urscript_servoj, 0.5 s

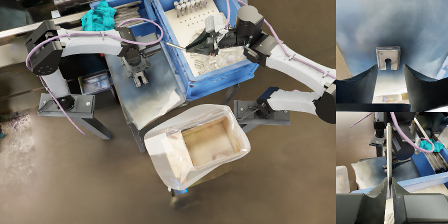R joints 46 62 42 8 -50 -16, 134 -80 251, -13 98 -13, 98 14 12, 8. L joints -66 101 69 -56 -12 -92, 131 109 48, 21 6 -98, 43 -90 4, 51. Camera -294 -30 1024, 26 1 -97, 4 -100 0
servoj([0.8082, 1.0775, 0.7312, 0.1459, -0.8805, -0.2710]) # right
rq_move(230) # right
servoj([-1.1528, 1.7620, 1.1986, -0.9723, -0.2164, -1.5989]) # left
rq_move(107) # left

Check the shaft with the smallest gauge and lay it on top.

servoj([1.0312, 1.0851, 0.9359, -0.1493, -0.5667, -0.2558]) # right
rq_move(255) # right
servoj([-1.0683, 1.5567, 1.2195, -1.0455, -0.1930, -1.5153]) # left
